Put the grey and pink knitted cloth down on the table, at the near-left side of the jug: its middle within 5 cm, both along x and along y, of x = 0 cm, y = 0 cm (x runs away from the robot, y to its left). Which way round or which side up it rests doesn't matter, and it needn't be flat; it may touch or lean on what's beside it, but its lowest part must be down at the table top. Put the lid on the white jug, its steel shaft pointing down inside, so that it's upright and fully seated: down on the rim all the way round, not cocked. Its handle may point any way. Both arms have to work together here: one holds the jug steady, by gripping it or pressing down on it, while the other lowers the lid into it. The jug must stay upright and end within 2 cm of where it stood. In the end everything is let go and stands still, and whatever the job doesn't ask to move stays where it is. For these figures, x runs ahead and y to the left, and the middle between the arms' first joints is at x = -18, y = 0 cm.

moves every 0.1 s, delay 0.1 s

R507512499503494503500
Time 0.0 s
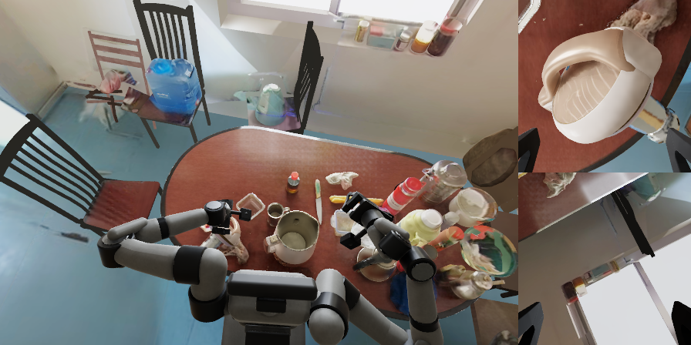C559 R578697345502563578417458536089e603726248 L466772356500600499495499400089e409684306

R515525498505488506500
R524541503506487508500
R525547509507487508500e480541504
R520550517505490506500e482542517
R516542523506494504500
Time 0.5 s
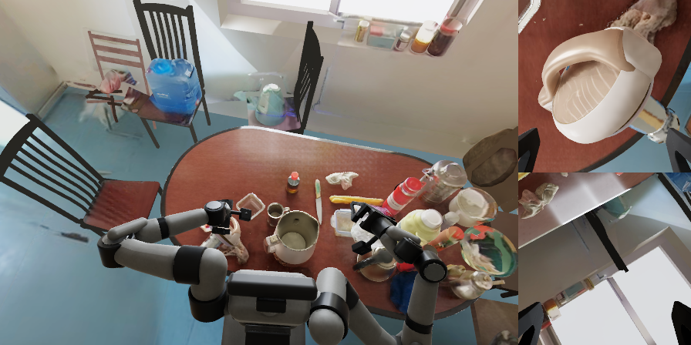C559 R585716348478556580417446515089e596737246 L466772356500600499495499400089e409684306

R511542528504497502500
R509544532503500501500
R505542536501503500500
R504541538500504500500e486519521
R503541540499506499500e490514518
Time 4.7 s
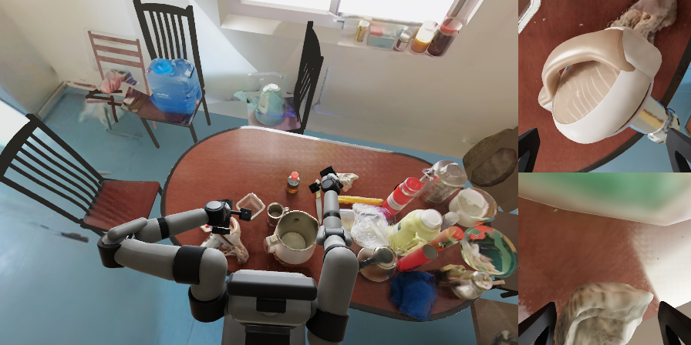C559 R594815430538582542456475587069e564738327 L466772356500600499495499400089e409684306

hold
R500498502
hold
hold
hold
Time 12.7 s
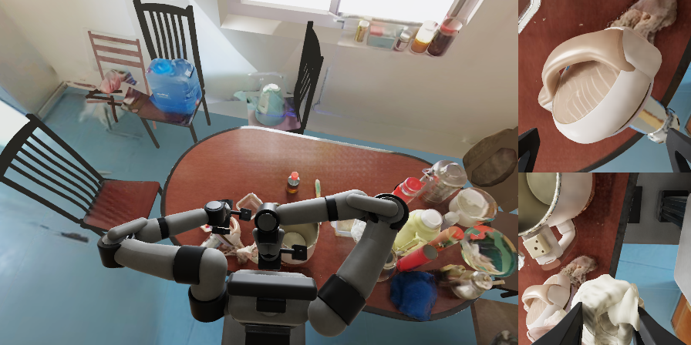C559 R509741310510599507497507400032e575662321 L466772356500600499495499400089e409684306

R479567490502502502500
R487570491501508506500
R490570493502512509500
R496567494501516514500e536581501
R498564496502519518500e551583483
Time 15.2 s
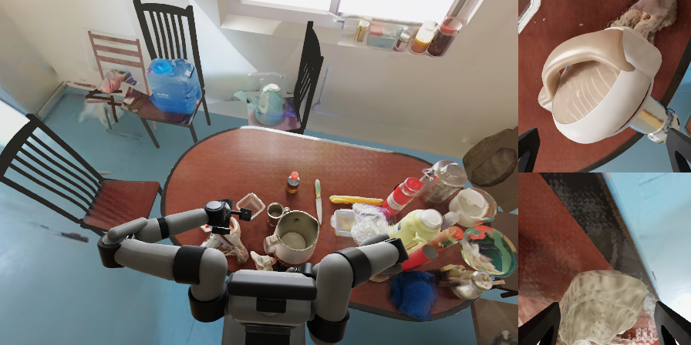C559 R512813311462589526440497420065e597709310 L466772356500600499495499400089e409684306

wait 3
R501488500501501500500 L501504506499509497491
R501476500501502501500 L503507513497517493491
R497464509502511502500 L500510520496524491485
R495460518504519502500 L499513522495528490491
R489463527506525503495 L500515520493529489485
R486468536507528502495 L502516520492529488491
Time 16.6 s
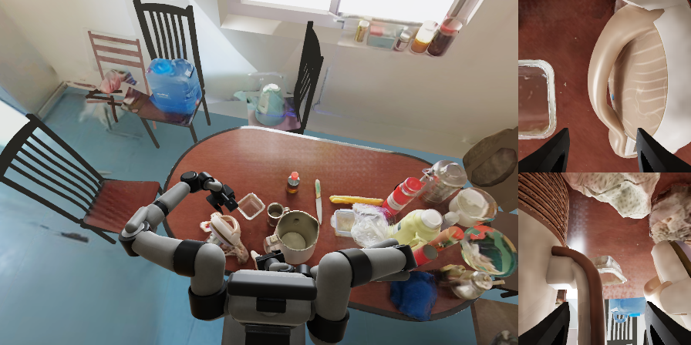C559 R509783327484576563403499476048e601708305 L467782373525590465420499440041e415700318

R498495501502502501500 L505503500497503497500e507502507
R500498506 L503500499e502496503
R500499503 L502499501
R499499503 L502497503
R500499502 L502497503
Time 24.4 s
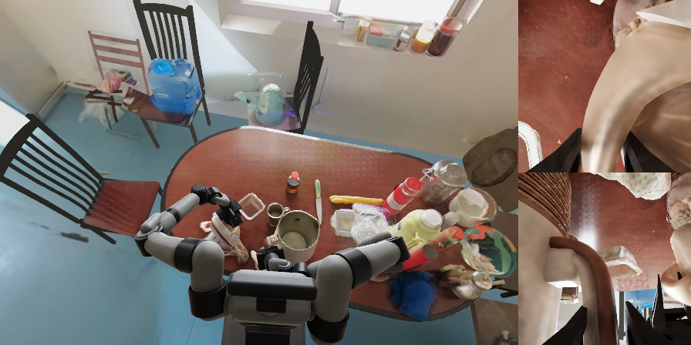C559 R508785335483574565403498477024e597707311 L474801365527589462416503446028e419713320

L501497506503498498500
L501499505505497495500
L501500504505496493500
L501502501504496493500
L502501499502498496472
L501499499501500498472
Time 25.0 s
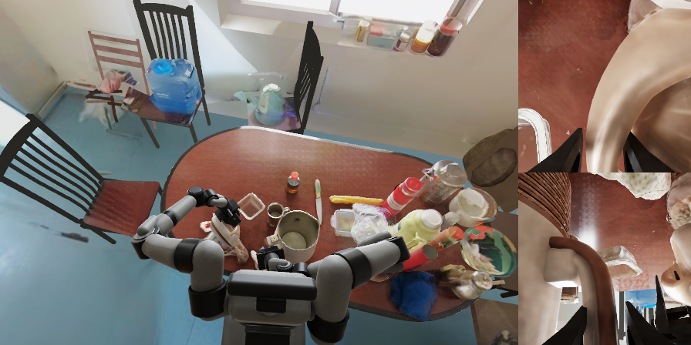C559 R508785335483574565403498477024e597707311 L475802366535589470420512442024e417713318

L501498500500500499480
L501498500500500499480
L501499500500500499480
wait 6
L501492500502500497490
L501486501504500494490
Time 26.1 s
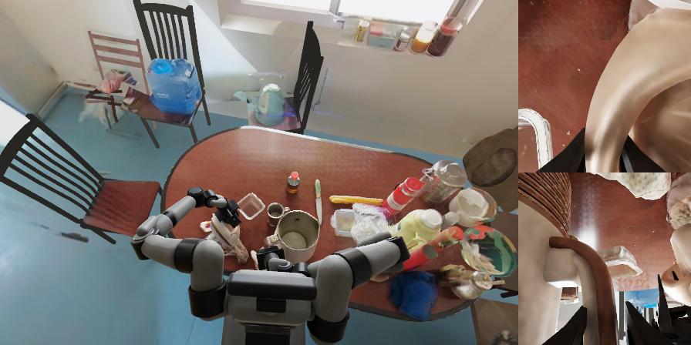C559 R508785335483574565403498477024e597707311 L474802366536588471420513442021e416712317

L501475501508500490490
L502466504510500488490
L501460504513500485490
L498459504514500484490
L495458503515500483490
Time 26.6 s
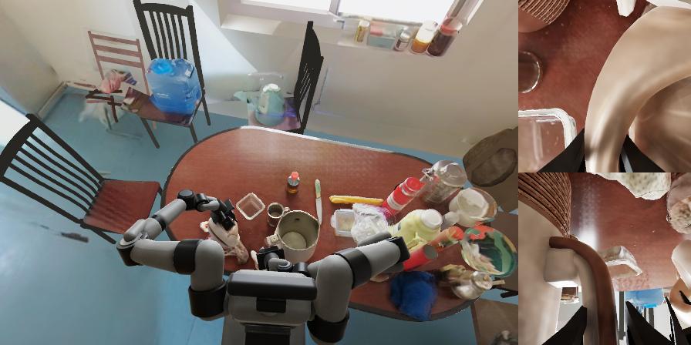C559 R508785335483574565403498477024e597707311 L474791364552583482424536445020e410705311

L491461501514499484490
L491462498514499483490
L492463498515499483490
L493460497514500483490
L493458495513500483490
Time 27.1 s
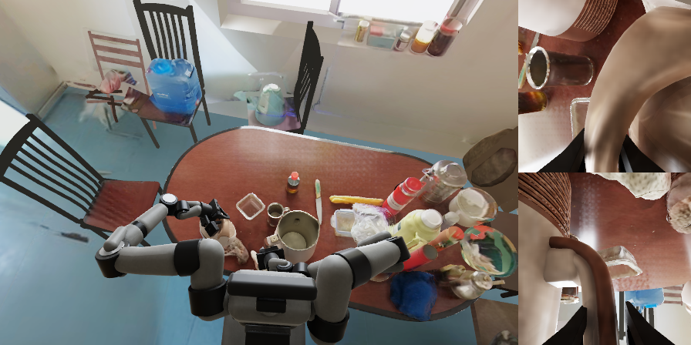C559 R508785335483574565403498477024e597707311 L468775361572569500438565456020e404694301

L492456494512500485490
L488455495511500488490
L491470500507500494490
L498483504504501497490
L504489505503501498490
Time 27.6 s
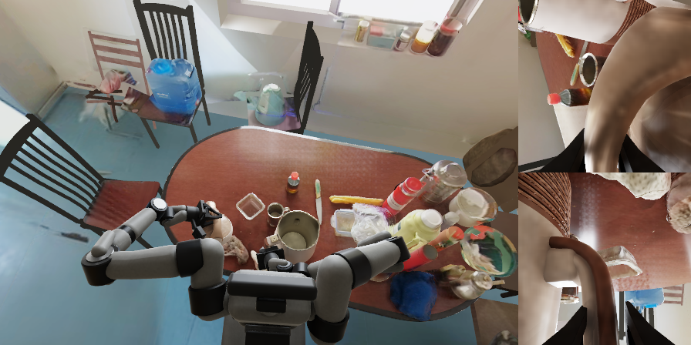C559 R508785335483574565403498477024e597707311 L463761357583555509451580466020e403684295

L505489506503501497490
L504489506503500498490
L504489506503500498490
L503490505
L502492505
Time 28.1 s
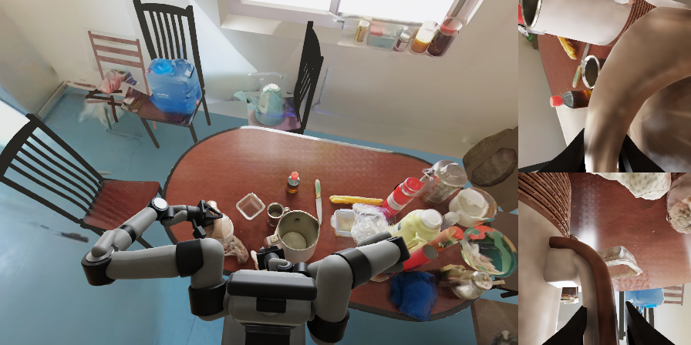C559 R508785335483574565403498477024e597707311 L464760357584554509451581468020e403684295

L501495504
L501498502
hold
hold
L508488502501507497490
L517477504503515495490
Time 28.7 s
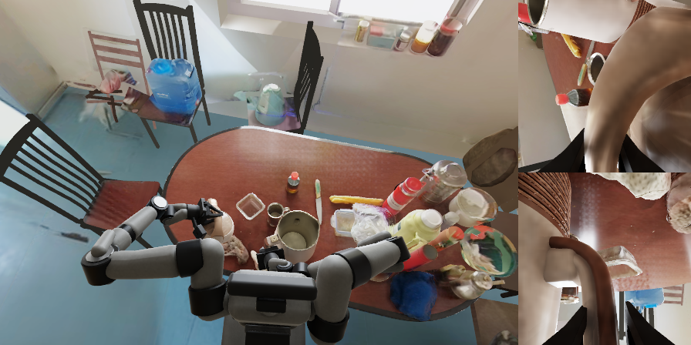C559 R508785335483574565403498477024e597707311 L465758358585552508452583470020e403684297

L528465505505518495490
L534461503504517496490
L538459499502514497490
L540458500503511497490
L540458499503507498490
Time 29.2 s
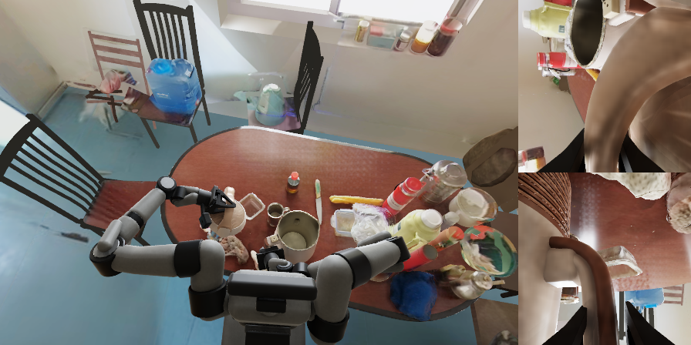C559 R508785335483574565403498477024e597707311 L480740360588546490453587486020e405688302

L542459495501506499490
L543461494501504499490
L542461496502502499490
L543461495
L543462493501500499490
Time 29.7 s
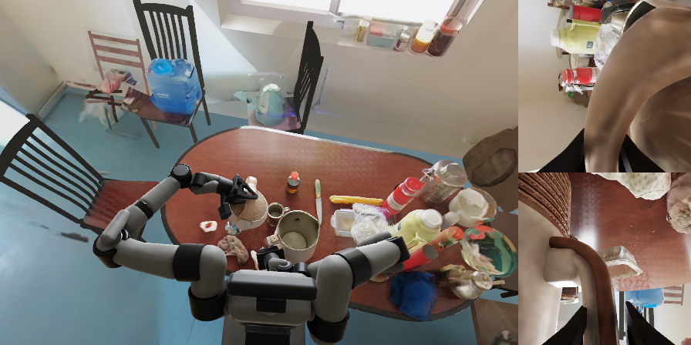C559 R508785335483574565403498477024e597707311 L503718359588544485454588491020e408682307

L544463491502498498490
L544464491502497498490
L544466490502497497490
L545468489502496496490
L547473486503494492490
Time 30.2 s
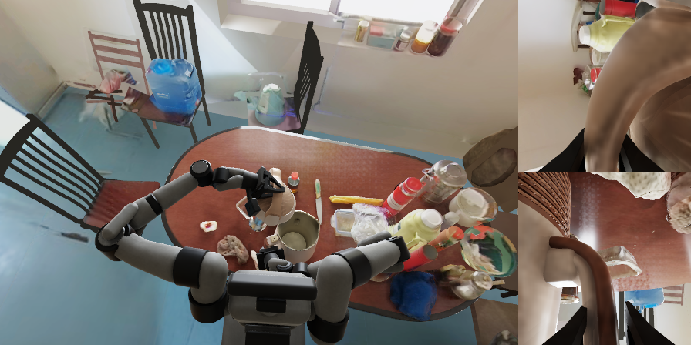C559 R508785335483574565403498477024e597707311 L523702356591541492458590492020e411678310

L549476483504493489490
L539501483506493484490
L528523484507494480490e505526512
L512548492502496486490e504530510
L504556496501498493490
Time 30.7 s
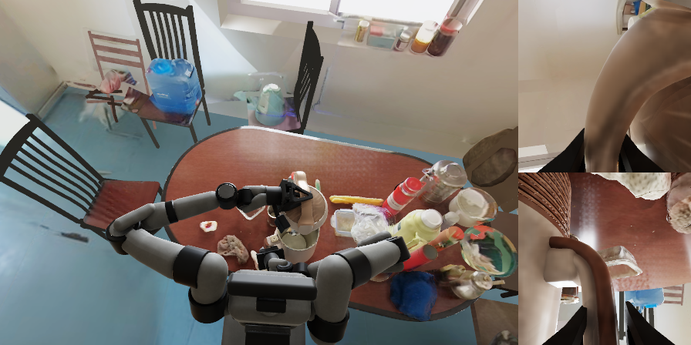C559 R508785335483574565403498477024e597707311 L541701348598519505482598497020e414684315

L501552502502498496490
L502556500
L502550496
L504542496
L504531496501501497490
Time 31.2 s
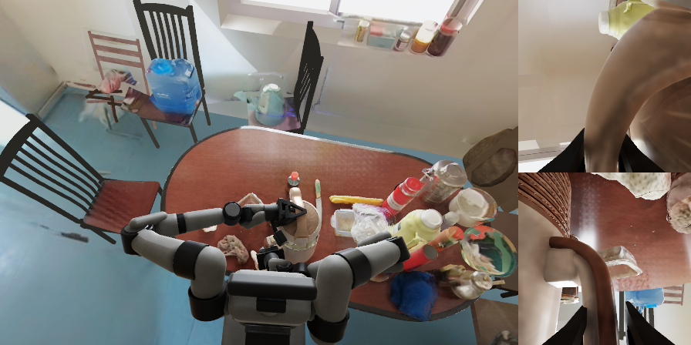C559 R508785335483574565403498477024e597707311 L541729349598517508484599498020e416698317

L505526495500501497490
L505512494
L505502494
L505495494501502498490
L505495495502502498490
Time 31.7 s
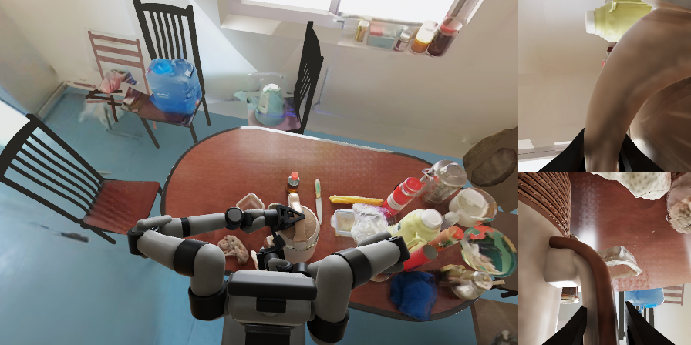C559 R508785335483574565403498477024e597707311 L541738349598516508484599497020e417704318

L504495495
L504496496
L503496496
L503497497
L502498498
hold
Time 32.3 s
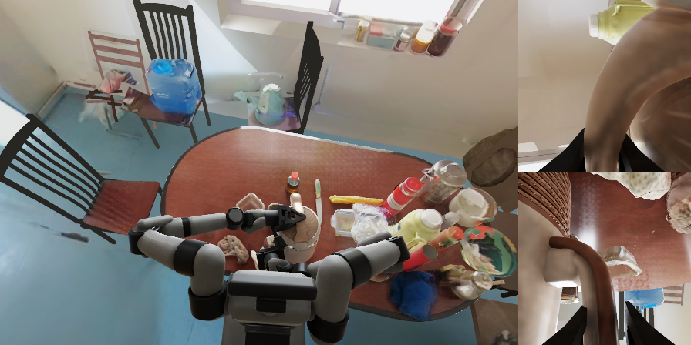C559 R508785335483574565403498477024e597707311 L542738348599515507485599499020e417705319

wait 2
L500504499
L500509499
L501515499
L500520500500499500490
L500520499e500521495
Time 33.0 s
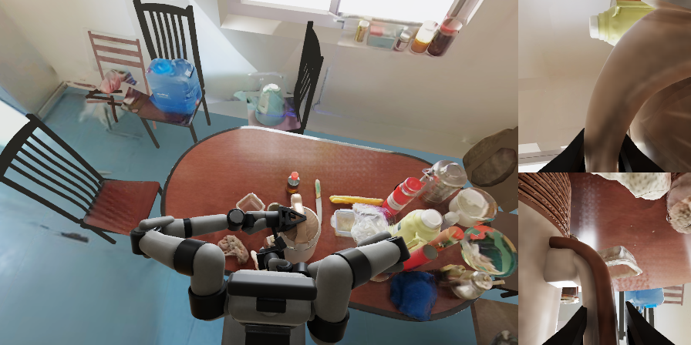C559 R508785335483574565403498477024e597707311 L542740348599513507487599500020e418707319

L500517499e500521494
L500514499
L500512498
L500508499
L500507500
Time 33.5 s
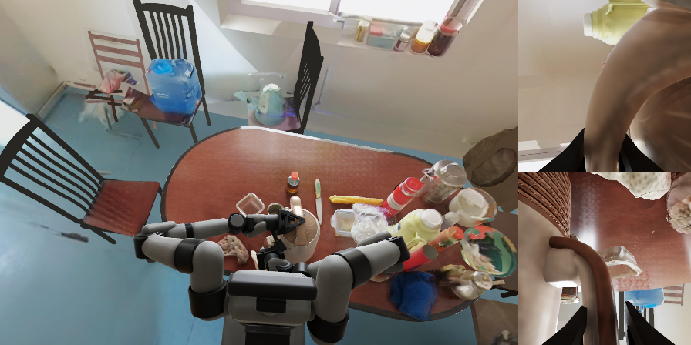C559 R508785335483574565403498477024e597707311 L542745348599512508488599500020e418713317

L499507500
L499507500
L499507500
L499507499
L499507500
L499507500
L499506500
L498505499
L498505499
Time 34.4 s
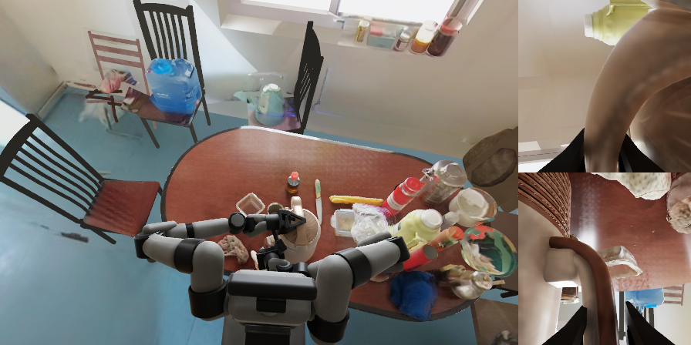C559 R508785335483574565403498477024e597707311 L543745348599512508488599501020e418713318

L498505500e499504497
L498504501
L499505500
L499504499
L499504499
L499503500
L500503500
L500503499
L499503499
L499503500
L500503500
L500503499
L499503499
L499503499
L499503499
L499502500499501503514
L497502500498502505506
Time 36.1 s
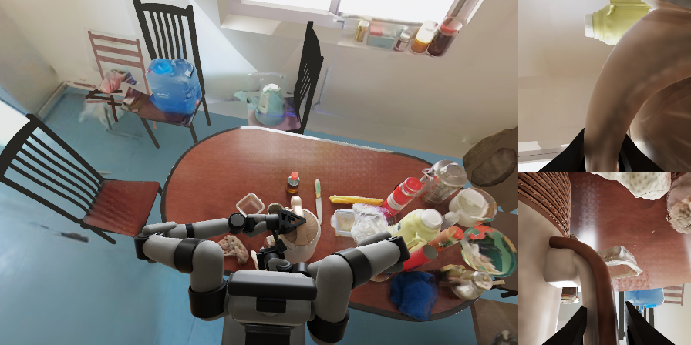C559 R508785335483574565403498477024e597707311 L543745348599512507488599500020e418714317

L492502499498502507511
L488501502500500509505
L480499501500500509506
L475495500500500508500
R500500499500500500515 L465491501500500508506
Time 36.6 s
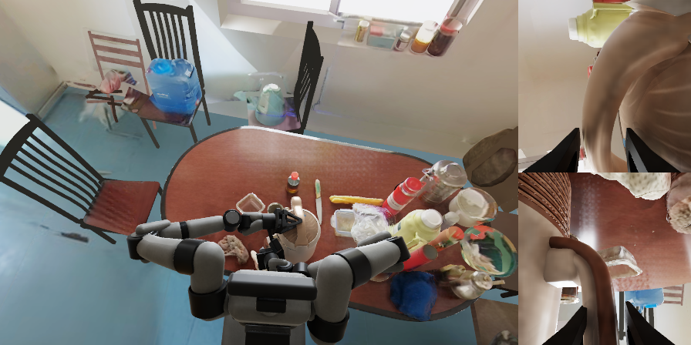C559 R508785335483574565403498477024e597707311 L537745347597523505477597499032e415706315

R500499499499500500515 L459485500499500507505
R502497491496500499511 L458479502500499507513
R504494485493500498500 L461474503501499506511
R505492481491500498505 L471475503501500504508
R507493483491500497505 L479481503501499503500
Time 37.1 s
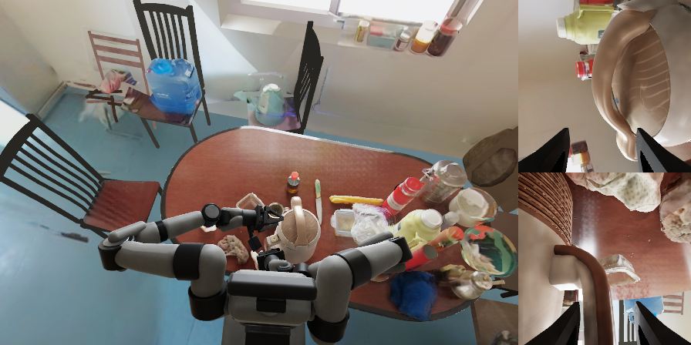C559 R509784331484579559403498477038e598705310 L519738346594534505466594498047e408688305

R506495487494500497505 L490489501
R504496491496500498500 L497493500
R503498496 L500497501
R502499499 L500496501
L500496501
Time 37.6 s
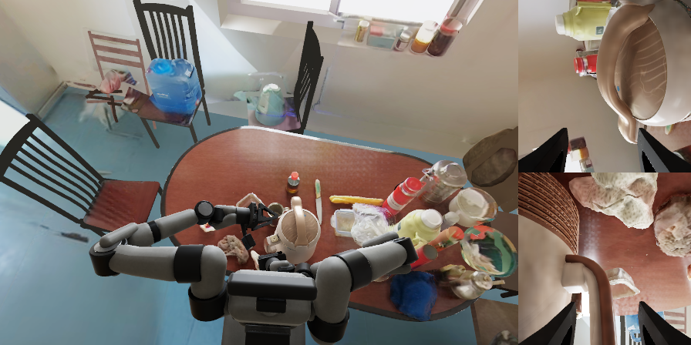C559 R510783326486584553403498477042e599701309 L515735346593536505465593498048e407682301

L500497501
hold
hold
hold
hold
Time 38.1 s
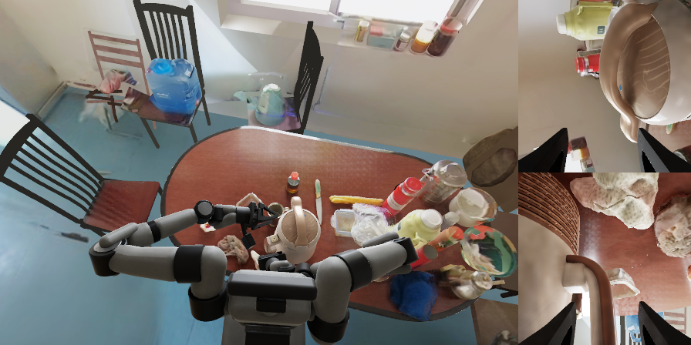C559 R510783326487584552403499477042e599701309 L515734346593535506465594498048e407682300

hold
hold
hold
hold
hold
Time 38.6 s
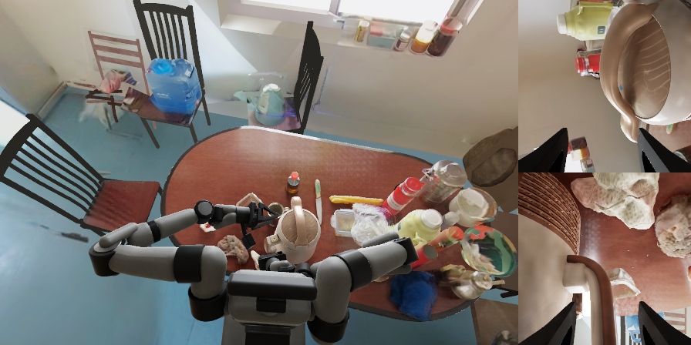C559 R511783326487584552403499477042e599701308 L515734346593535506465594498048e407682300

hold
hold
hold
hold
hold
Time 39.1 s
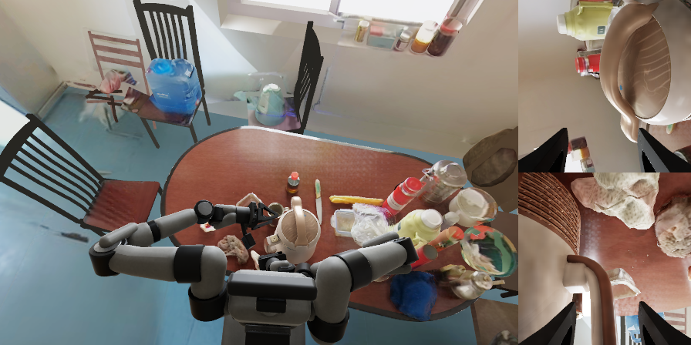C559 R511783326487584552403499477042e599701308 L515734346593535506465594498048e407682300

done
